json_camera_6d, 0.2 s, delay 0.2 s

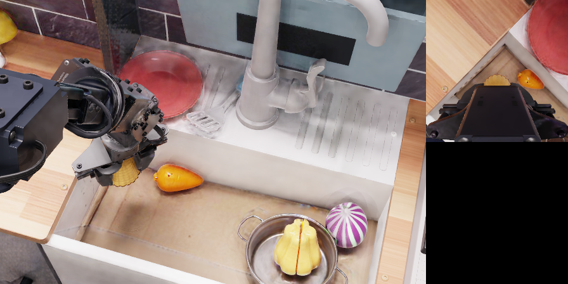R -95 25 702, -13 35 93, 88 -39 27, 31. Camera 615, 0 -53 -85
{"arm": {"position": [-0.095, 0.025, 0.702], "rotation": [-0.453, -0.853, 0.260, 0.882, -0.387, 0.270], "gripper": 0.031}}

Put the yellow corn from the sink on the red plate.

{"arm": {"position": [-0.074, -0.038, 0.686], "rotation": [-0.418, -0.874, 0.249, 0.902, -0.365, 0.231], "gripper": 0.020}}
